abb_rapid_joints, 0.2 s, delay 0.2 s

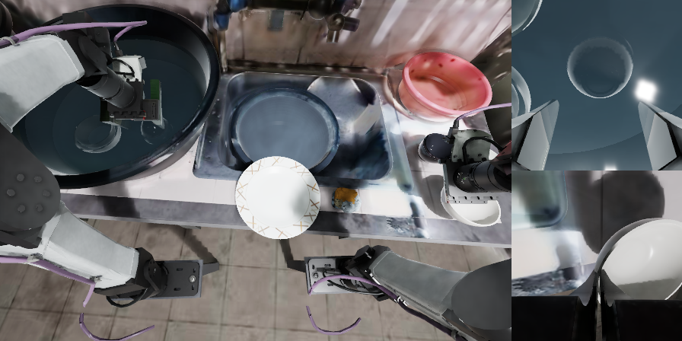R joints -49 79 50 -37 1 -46, 165 -465 279, 25 -31 -92, -10 -95 30, 2. L joints 9 106 82 -48 4 9, 382 288 286, 32 -1 -95, -1 -100 1, 87. Camera 42 4 752, 39 -2 -92, -2 -100 2
T_ROB_R: MoveAbsJ [-49.5,78.6,49.5,-37.3,0.7,-46.1], vmax, fine, tool0;
T_ROB_R: g_MoveTo 1.9;
T_ROB_L: MoveAbsJ [9.4,105.9,82.2,-47.5,3.9,9.2], vmax, fine, tool0;
T_ROB_L: g_MoveTo 86.9;

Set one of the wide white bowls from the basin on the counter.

T_ROB_R: MoveAbsJ [-49.4,77.5,48.3,-35.4,-1.3,-46.3], vmax, fine, tool0;
T_ROB_R: g_MoveTo 0.0;
T_ROB_L: g_MoveTo 87.0;
